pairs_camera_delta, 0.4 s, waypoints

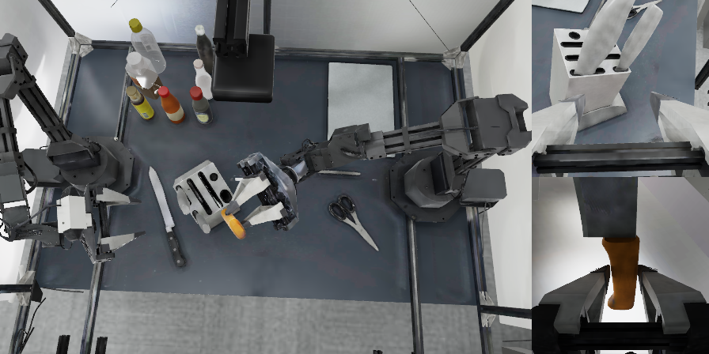R -53 72 642, -70 53 -48, 49 85 21, 26. L -269 86 763, 84 -6 53, 21 95 -24, 61. Camera 1037, 0 -26 -96

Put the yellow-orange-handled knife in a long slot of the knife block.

R: position x=-3 y=+0 z=+21 rotation rx=+0.0 ry=+1.3 rz=-0.1 grip=-26 | L: position x=+0 y=+0 z=+0 rotation rx=-0.1 ry=+0.0 rz=+0.0 grip=+1
